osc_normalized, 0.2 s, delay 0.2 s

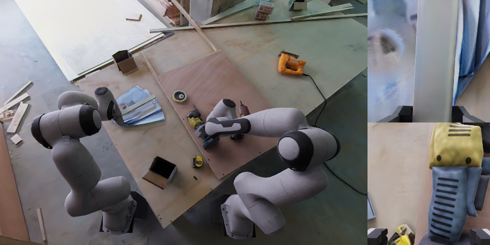R 395 -139 145, -16 31 -94, 59 -73 -34, 78. L 522 432 74, 1 -1 -100, -79 -61 0, 33. Camera -93 -6 1224, 45 0 -89, 3 -100 2

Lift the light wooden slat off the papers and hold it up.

[-0.063, 0.033, 0.027, -0.051, 0.008, 0.074, -0.99, 0.033, -0.113, 0.037, -0.003, 0.007, -0.012, 1.00]
